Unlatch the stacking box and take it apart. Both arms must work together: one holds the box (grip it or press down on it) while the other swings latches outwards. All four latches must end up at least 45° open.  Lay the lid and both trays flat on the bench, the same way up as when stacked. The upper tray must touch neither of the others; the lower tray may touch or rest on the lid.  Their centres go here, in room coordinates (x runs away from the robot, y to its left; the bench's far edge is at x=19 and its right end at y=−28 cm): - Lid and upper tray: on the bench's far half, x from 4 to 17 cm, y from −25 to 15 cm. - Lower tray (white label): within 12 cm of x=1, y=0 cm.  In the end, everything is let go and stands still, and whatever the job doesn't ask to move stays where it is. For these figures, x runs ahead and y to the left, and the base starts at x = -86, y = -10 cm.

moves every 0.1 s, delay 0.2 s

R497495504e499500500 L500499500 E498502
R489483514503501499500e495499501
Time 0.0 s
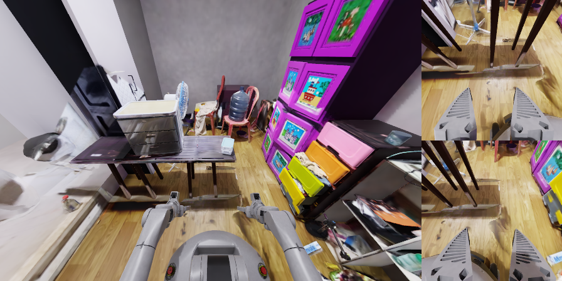C536 R566712347497586550600505498119e558607229 L452712347500587550600500500119e443607229 E500536

R476465527506501498500e489498501
R465448537509501498500e484497502
R459432542511502498500e482496504
R456419541512503498500e480495504
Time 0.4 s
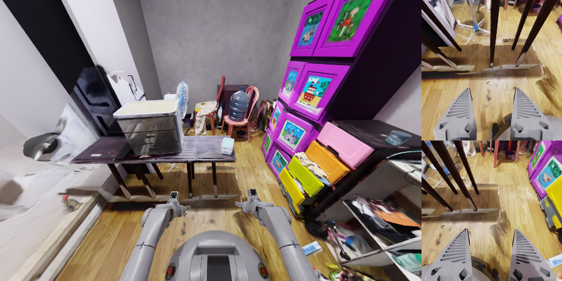C536 R561703354500584555600501497119e555606229 L452712347500587550600500500119e443607229 E500536

R457409537513504498500e479494504
R460404530513505499500e479494504
R466405522512505500500e480493504
R473412515511504501500e482493503
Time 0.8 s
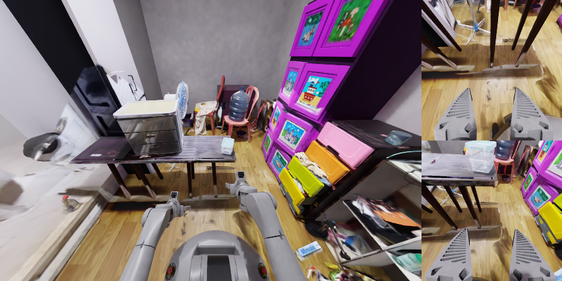C536 R544669368506573568600498492119e547604230 L452712347500587550600500500119e443607229 E500536

R479424508510503502500e485494502
R486442503508503502500e489495501
R492465501505502501500e493497501
R495486501e497499502
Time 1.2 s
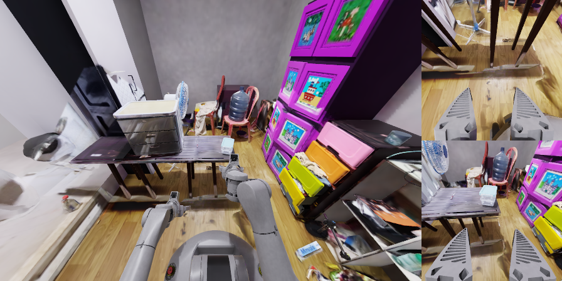C536 R535636373510562578599501486119e541602231 L452712347500587550600500500119e443607229 E500536

R497496500
R497498500
R497499500
R496499500
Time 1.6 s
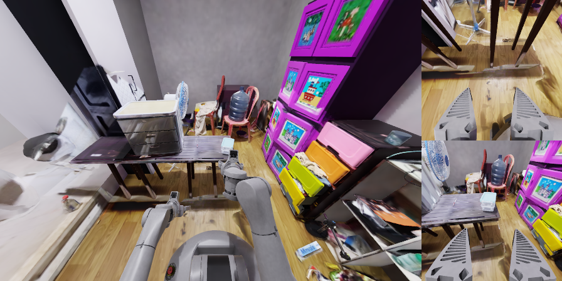C536 R534630373512560580599501485119e540601231 L452712347500587550600500500119e443607229 E500536

R496499500
R498499500
hold
hold
hold
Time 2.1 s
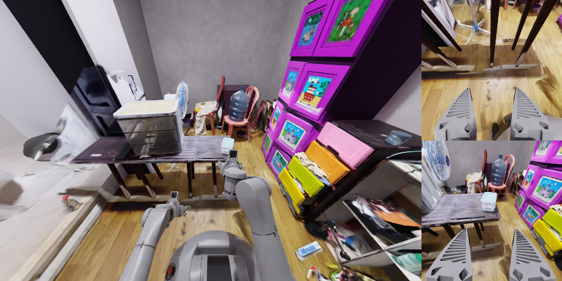C536 R533630373511560580599502485119e540601231 L452712347500587550600500500119e443607229 E500536

L502499504501501499500e499500501
L507496513504503497500e495499503
L512490527508505495500e489499506
L518483538511508493500e484498509
L522475546513511491500e480496513
L524466549516513489500e477495514
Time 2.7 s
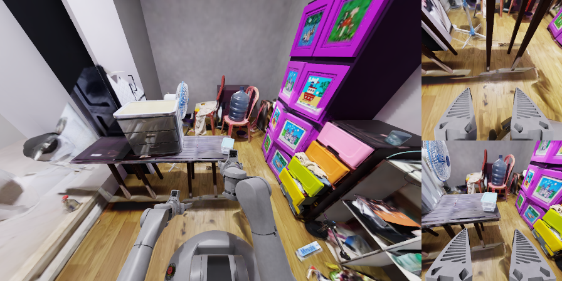C536 R533630373511560580599502485119e540601231 L456709353507583555600495495119e440606230 E500536

L524457548518515489500e474493515
L523450543519516490500e472491516
L520443537519517490500e471489518
L515439529519519491500e471487518
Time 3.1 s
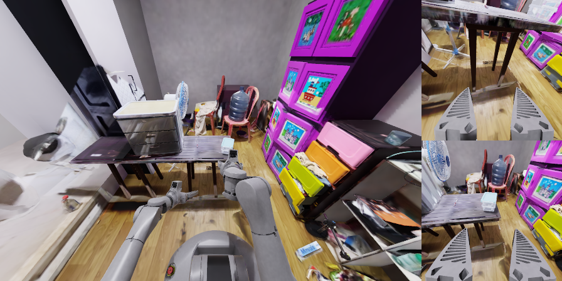C536 R533630373511560580599502485119e540601231 L467695371532566568595482473119e431604235 E500536

L510437521519519493500e472486518
L505438512519518495500e474485516
L501441504518517497500e476484514
L497448498516516499500e478484513
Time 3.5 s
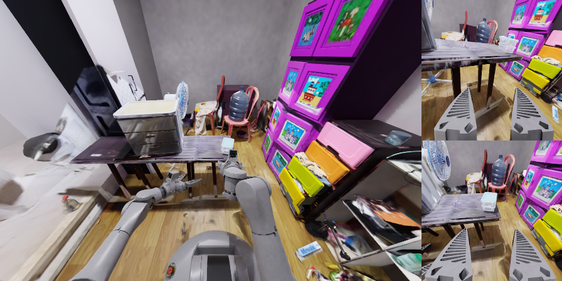C536 R533630373511560580599502485119e540601231 L475670380558541570581482444119e420599242 E500536

L495455494514514500500e481485512
L494464493511512500500e485487510
L494474494509509501500e489490508
L495484497506505501500e493494504
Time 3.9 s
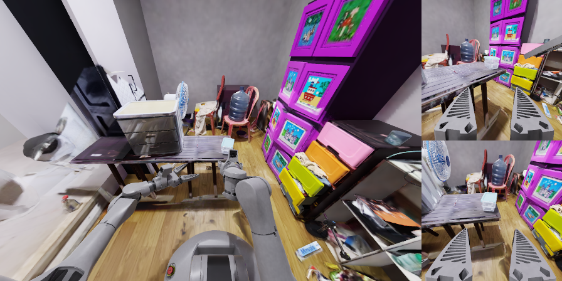C536 R533630373511560580599502485119e540601231 L475650378574525563566493425119e412593246 E500536

L498493499e497497501
L499497501
L500498501
L500498501
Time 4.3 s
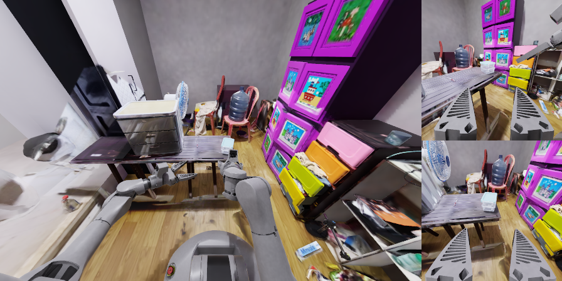C536 R533630373511560580599502485119e540601231 L473645376577522559561499421119e409591248 E500536

L500498501
L500498501
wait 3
B505500499
B510499499
B515499500
B519499500
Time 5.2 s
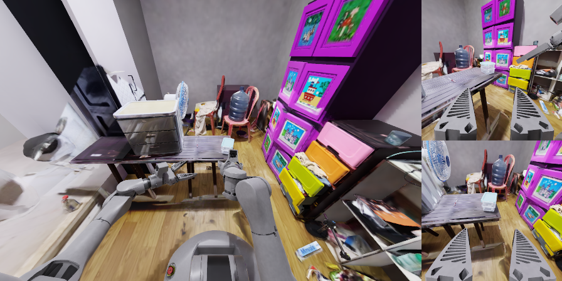C536 R533630373511560580599502485119e540601232 L473645377577522559561499421119e409591249 E500536

B520499500
B521499500
B521498500
B521498500
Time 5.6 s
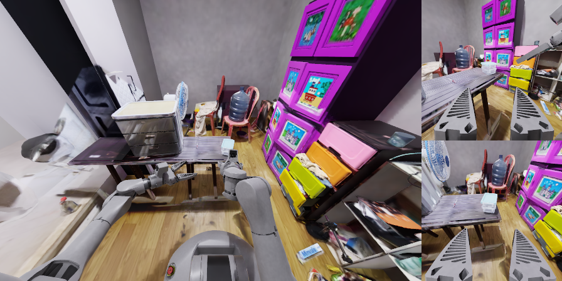C536 R524630371512560579599502484119e529601229 L465644375578522558560499420119e399590247 E500536

B521498499
B521497500
B521497500
B521497500
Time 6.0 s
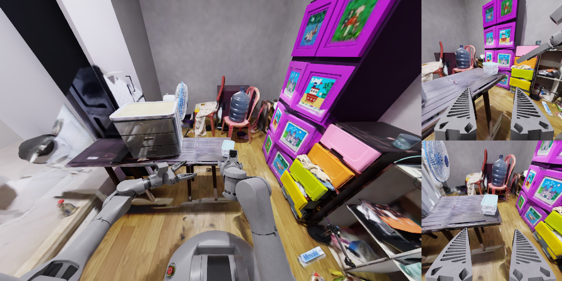C536 R530630375511560580599502486119e538602233 L471645378577522560561499421119e407591250 E500536

B521497500
B522497500
B522497500
B522497500
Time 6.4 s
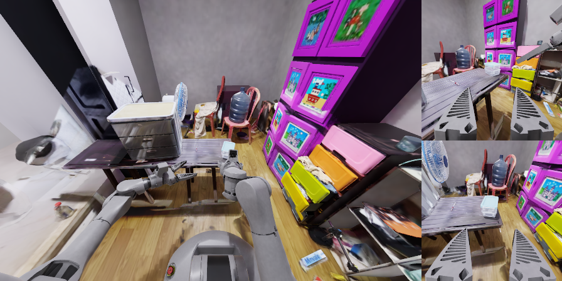C536 R528631375512560579599502484119e533602233 L468646379578522558560499420119e403592252 E500536

B521497500
B521497500
B521497500
B521497500
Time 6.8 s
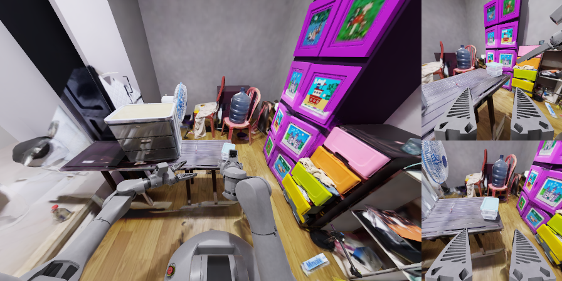C536 R531635378511560580599502485119e537606236 L472650381578522559560499420119e407596253 E500536

B521497500
B521497500
B521497500
B521497500
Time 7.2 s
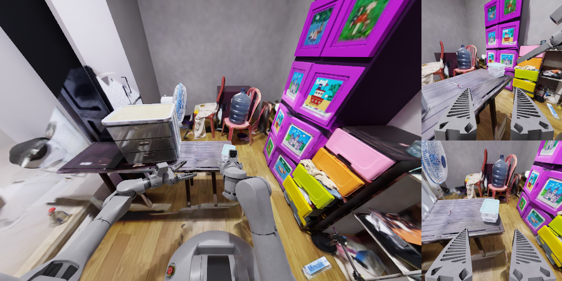C536 R530632373512560580599502484119e536603232 L471647377578522559560499420119e406593249 E500536

B521497500
B521497500
B521497500
B522497500
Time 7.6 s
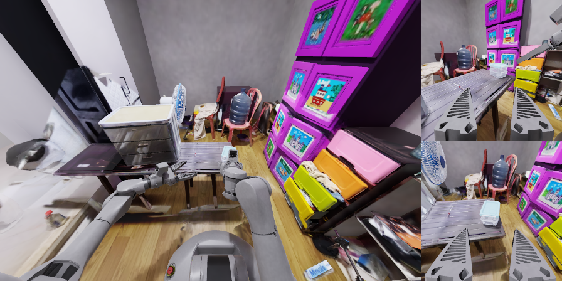C536 R527632375511560580599502484119e533603233 L468647379578522559560499420119e403593251 E500536

B522497500
B522497500
B521497500
B521497500
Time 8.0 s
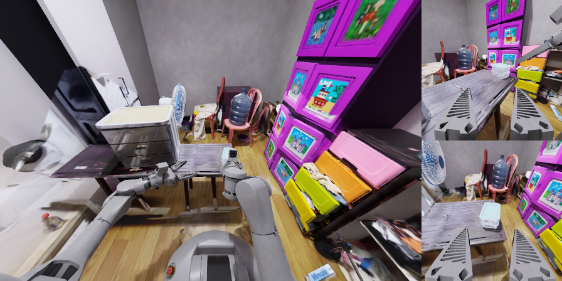C536 R530632370511560580599502484119e535603228 L470647374578522559560499420119e405593246 E500536

B521497500
B521497500
B521497500
B521497500
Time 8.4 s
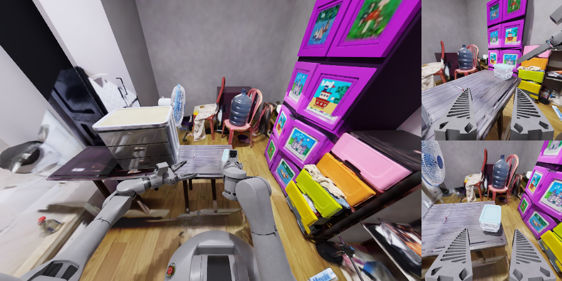C536 R530630378512560579599502483119e534601236 L470645383578522558560499420119e404591255 E500536

B521497500
B521497500
B521497500
B521497500
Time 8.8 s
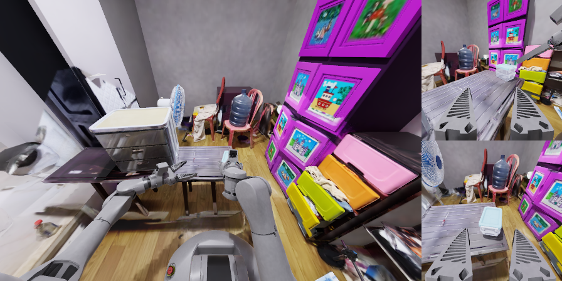C536 R527632373512560579599502484119e532603231 L468646377578522558560499420119e402592250 E500536

B521497500
B522497499
B522497500
B522497500
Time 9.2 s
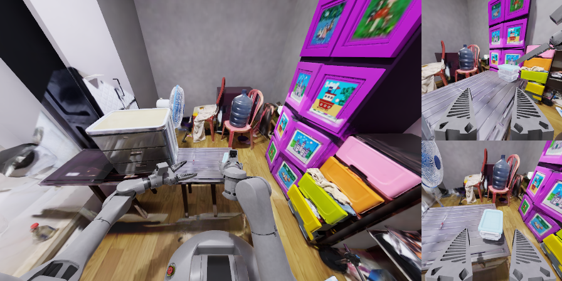C536 R529631374512560580599502484119e534602232 L469646378578522559560499420119e404592250 E500536

B521497500
B521497500
B521497500
B521497500
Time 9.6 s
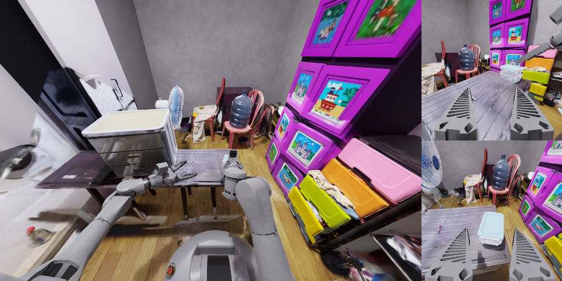C536 R525629369512560579599502484119e531601228 L466644374578522559560499420119e401590246 E500536

B521497500
B516498500
B511498500
B507498500
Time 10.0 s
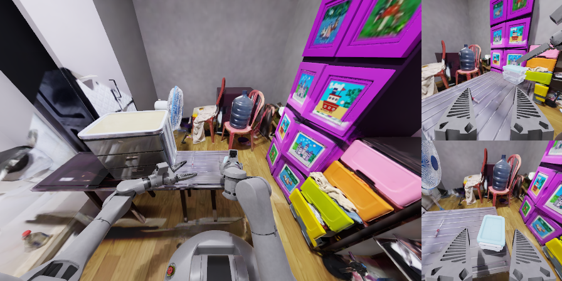C536 R525626377512560580599502484119e531597234 L466641381578522559560499420119e401587253 E500536

hold
hold
hold
hold
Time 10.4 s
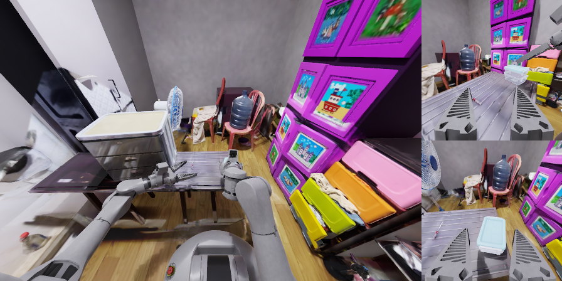C536 R529631373511560580599502484119e535602232 L470646377578522559560499420119e405592249 E500536

hold
R502503505498502500500 L500500500500500500460
R503506510497504501500 L500500500500500500460
R506506513497505501500 L500500500500500500460
R507506514497505500500 L500500500500500500460
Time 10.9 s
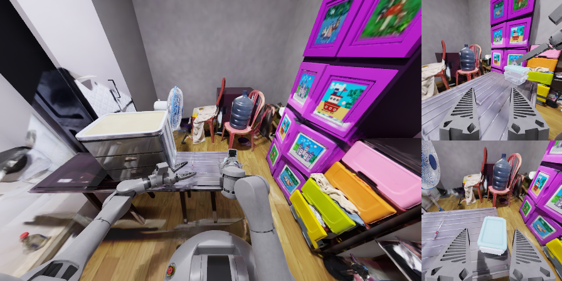C536 R529632374512561578599502483119e533602233 L470646377578522559560499420087e405592249 E500536

R507506514496506500500 L500500500500500500460
R507505511497505500500 L500500500500500500460
R506506510498504500500 L500500500500500500474
R508509510498504500500
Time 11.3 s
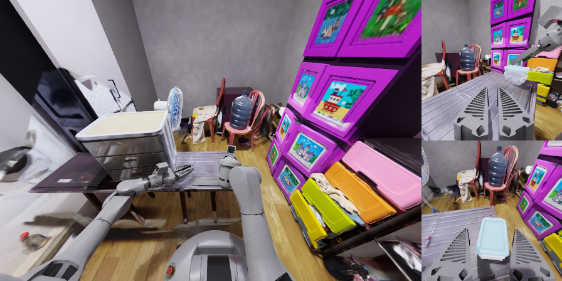C536 R530634379516565575597502477119e528599240 L470646377578522559560499420016e405592249 E500536

R509509511499504500500
R509508510499503500500
R508505506
R506504505
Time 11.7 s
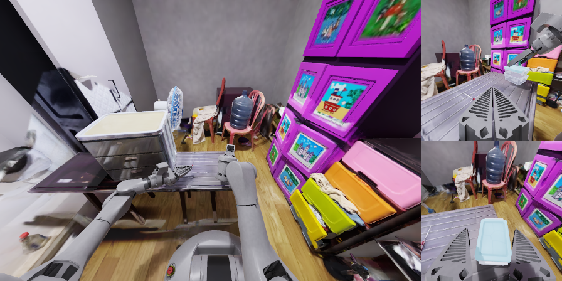C536 R531638383518567572596502473119e526597245 L470646377578522559560499420000e405592249 E500536

R505507505
R506509505
R506508504e509505503
R506507504e509505503
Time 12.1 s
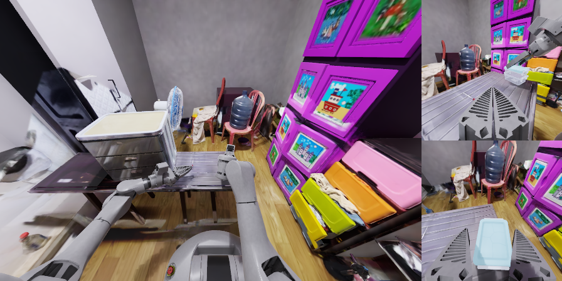C536 R531640384519567571596502473119e526597246 L470646377578522559560499420000e405592249 E500536

R506504503
R504502502501501500480
R503501501500501500480
R502502500500501500492
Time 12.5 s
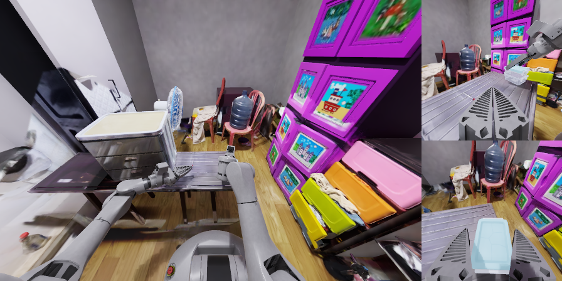C536 R532642385520567572596501472113e528598247 L470646377578522559560499420000e405592249 E500536

R502502500
R502501500
hold
R501501500500500500480
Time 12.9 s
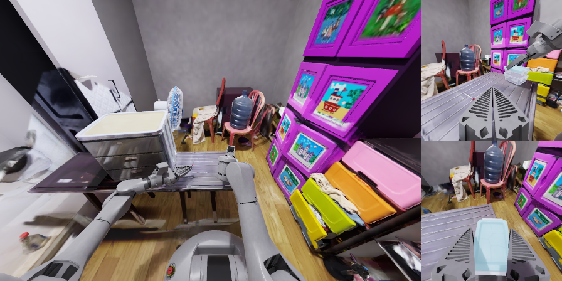C536 R533642386520567572596502472097e528598247 L470646377578522559560499420000e405592249 E500536

R502501500500500500480
R501501500500500500488
R501501500500500500488
R501501500500500500488
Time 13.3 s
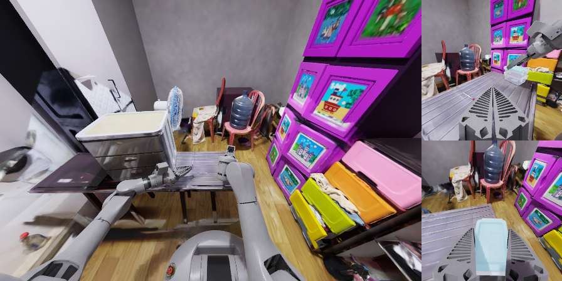C536 R533642386520567572596501472090e528598247 L470646377578522559560499420000e405592249 E500536

R500498500
R500496500
R500495500
R500495499
R500494500
R499494500
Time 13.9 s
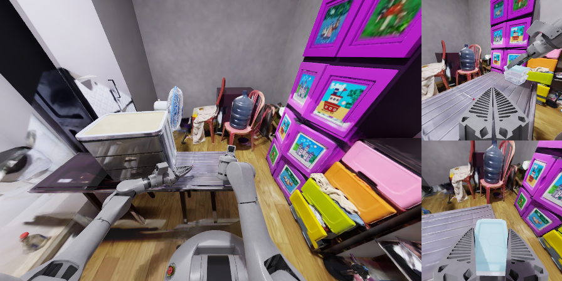C536 R533642386520567572596502472090e528598247 L470646377578522559560499420000e405592249 E500536

R499494501
R499495501
R499495501
R499495501
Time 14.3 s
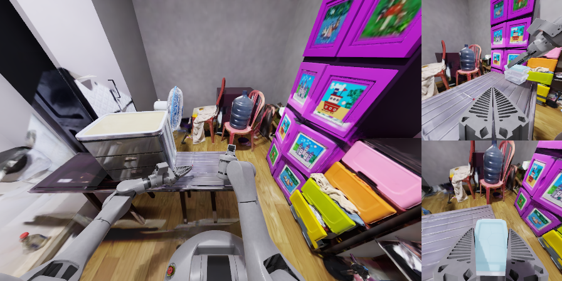C536 R533640385520567572596501472090e527598247 L470646377578522559560499420000e405592249 E500536

R499495501
R500495501
R500495501
R499495501
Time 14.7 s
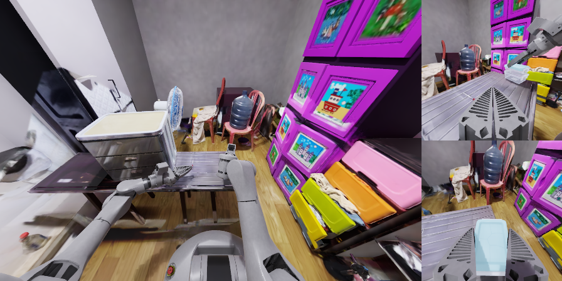C536 R533639385520567572596501472090e527598248 L470646377578522559560499420000e405592249 E500536

R499495501
R499494501
R499494501
R499495501
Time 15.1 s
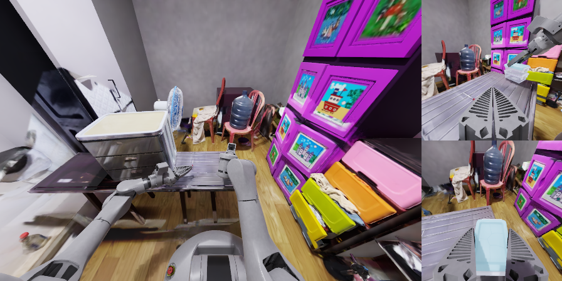C536 R533638386520567572596501472090e527597248 L470646377578522559560499420000e405592249 E500536

R499496501
R500497501
R500498501
R499498500
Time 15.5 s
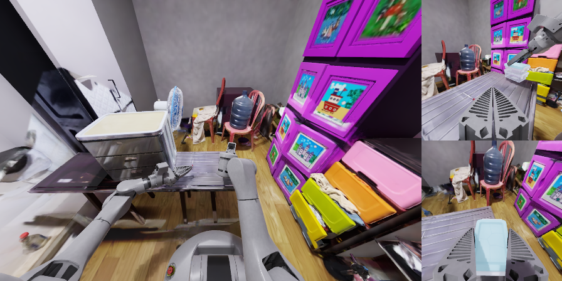C536 R533637386520567572596501472090e527597248 L470646377578522559560499420000e405592249 E500536

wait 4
R493500500500493500490
R487500499500485500490
R492500499500488499490
R495501499500488499490
R489501499500484500490
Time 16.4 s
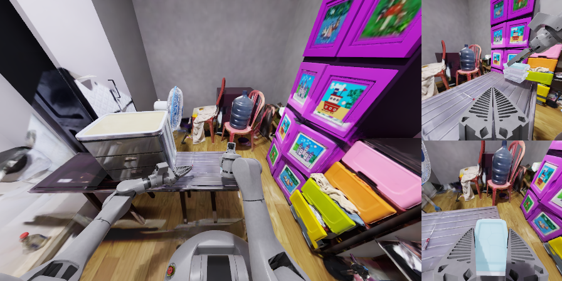C536 R529637385511567573599502483090e531600249 L470646377578522559560499420000e405592249 E500536

R496501500500489499490
R496500500500489499490e532510510
R489500499500484500490e543511513
R502501501501489497490
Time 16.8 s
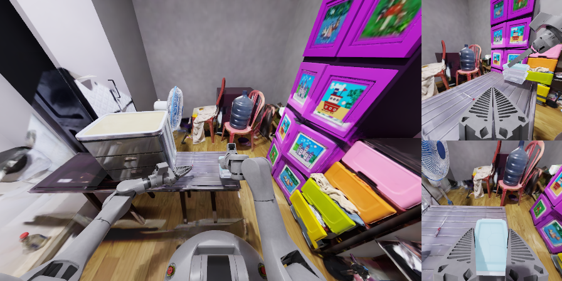C536 R524637385496567574600503502090e541604251 L470646377578522559560499420000e405592249 E500536

R499501501501489498490
R488500499500484500490
R494500500500488499490
R497501501501489498490
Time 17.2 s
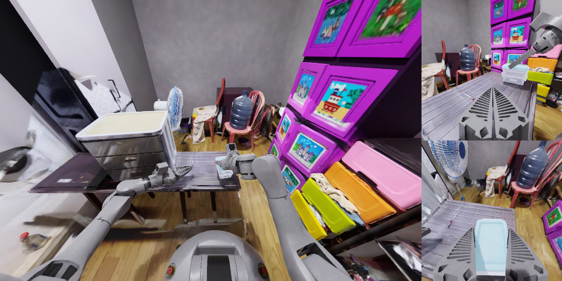C536 R520637384482567572598503522090e555606255 L470646377578522559560499420000e405592249 E500536

R488502498500484499490
R493500500501488499490e544493516
R495499502501489499490e547488518
R493501502501485499490
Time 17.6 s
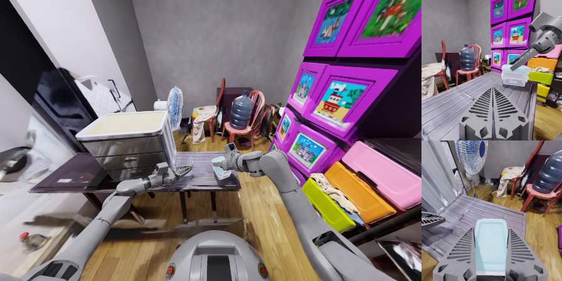C536 R515638383468567567591503541090e570605261 L470646377578522559560499420000e405592249 E500536

R499499505501489499490
R498498504501489499490
R488500500501484500490
R496499504502489499490e529480516
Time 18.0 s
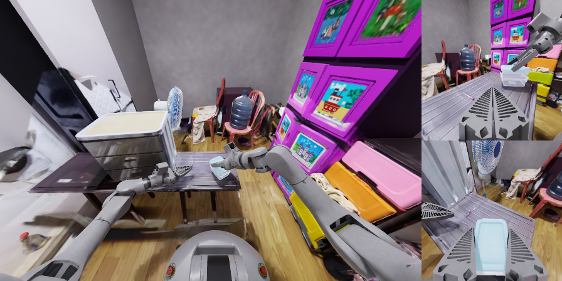C536 R511638383457567560582503557090e586600268 L470646377578522559560499420000e405592249 E500536

R500497508502490498490e525479518
R491498503501485500490
R496496506502489500490
R497495508502489499490
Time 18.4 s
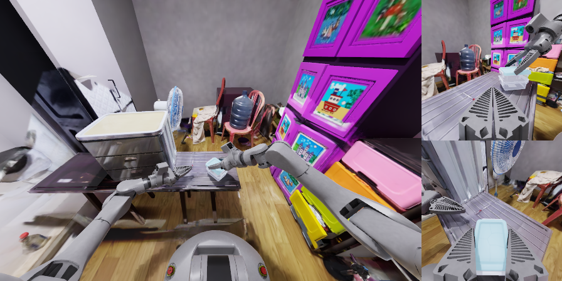C536 R505639381445567549569503572090e596593274 L470646377578522559560499420000e405592249 E500536

R490499502501484499490
R495496506502489500490
R496494508502490500490
R491499502501486499490
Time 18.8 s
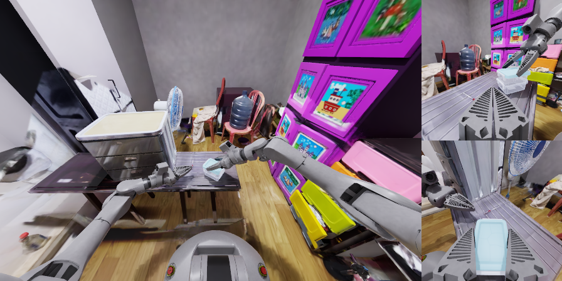C536 R501639381436567538554503584090e600586281 L470646377578522559560499420000e405592249 E500536

R492497504502488500490
R492495506502489500490
R492499502501489500490
R492497503502489500490
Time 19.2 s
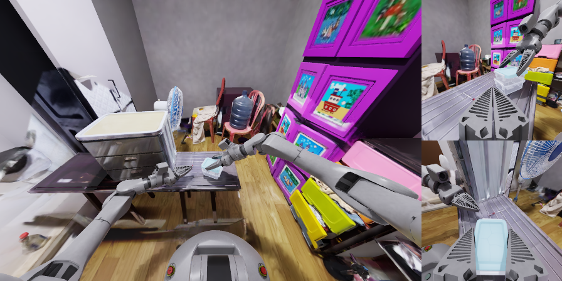C536 R498639381431567527539503592090e599582287 L470646377578522559560499420000e405592249 E500536

R493498503502491500490
R494500502501492500490
R494502501501493499490
R495502501501493499490
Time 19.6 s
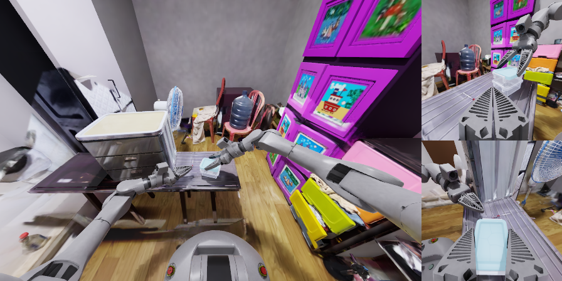C536 R495638381428567517526503597090e596580292 L470646377578522559560499420000e405592249 E500536

R495501500501493500490
R496502501501494500490
R498502501501496500490
R499503500
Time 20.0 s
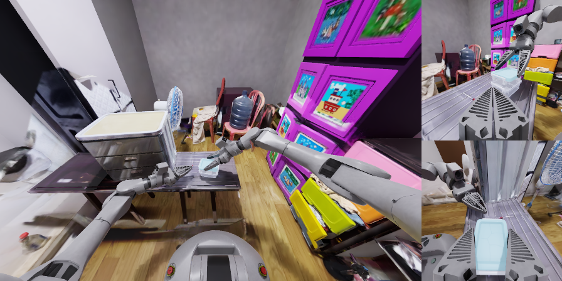C536 R493639381426567511517503599090e593578295 L470646377578522559560499420000e405592249 E500536

R500505499
R500507499501498499490
R500507499
R500506499
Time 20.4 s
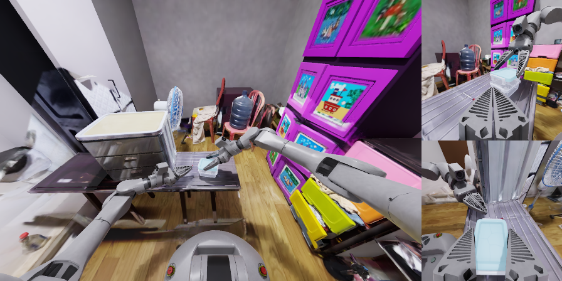C536 R492639381426566509515502599090e591578296 L470646377578522559560499420000e405592249 E500536

R501505499
R501505499500498499490
R500506499
R500505500
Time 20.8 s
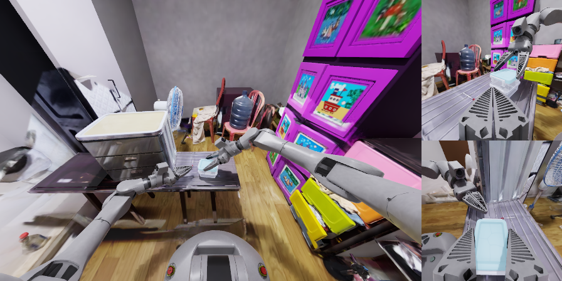C536 R492640381426566509514502599090e590578296 L470646377578522559560499420000e405592249 E500536

R500505499
R501505499501498499490
R501506499
R501505499
